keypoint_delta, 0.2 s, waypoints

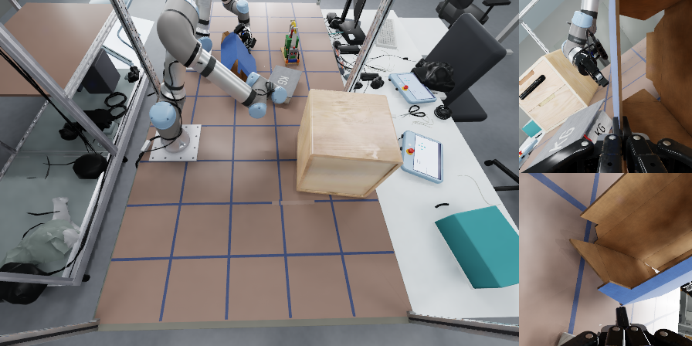R 15 883 1066, -30 53 79, -18 -85 50, 0. L -54 864 1381, 12 5 -99, -79 61 -7, 4. Camera 993, 2 87 49, 100 -2 0

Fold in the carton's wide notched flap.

R488513511502499502502499502 L500500500503497500496502500
